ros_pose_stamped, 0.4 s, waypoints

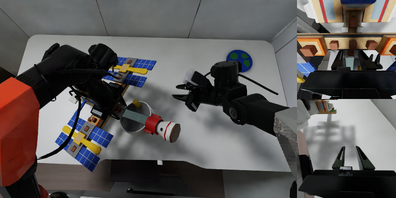R 398 -61 138, 28 74 -62, 93 -36 -1, 30. L 306 122 163, -17 -36 -92, 92 -39 -2, 38. Camera 178 23 690, 32 2 -95, 8 -100 0
right_pose: {position: {x: 0.3982, y: -0.0614, z: 0.1375}, orientation: {x: -0.743, y: -0.506, z: -0.359, w: 0.251}}
right_gripper: {position: 0.0297}
left_pose: {position: {x: 0.3056, y: 0.1222, z: 0.1633}, orientation: {x: 0.814, y: 0.543, z: -0.176, w: 0.105}}
left_gripper: {position: 0.0384}

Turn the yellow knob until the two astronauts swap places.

right_pose: {position: {x: 0.3982, y: -0.0612, z: 0.1376}, orientation: {x: -0.743, y: -0.506, z: -0.359, w: 0.251}}
right_gripper: {position: 0.0299}
left_pose: {position: {x: 0.3372, y: 0.1203, z: 0.1130}, orientation: {x: 0.831, y: 0.552, z: -0.060, w: 0.032}}
left_gripper: {position: 0.0005}
